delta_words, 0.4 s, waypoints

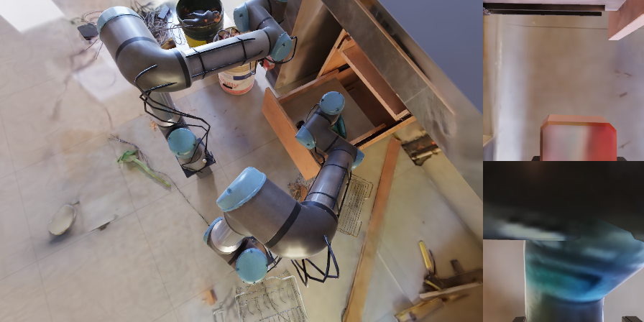R 394 870 395, 29 95 12, -38 0 92, 69. L 126 772 697, 0 100 0, -87 0 -49, 48. Camera 1309, 1 96 27, 100 -1 0

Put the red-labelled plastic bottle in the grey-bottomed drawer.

R up 1 tipaway 0 close 41 L right 4 up 1 near 1 cw 1 close 40
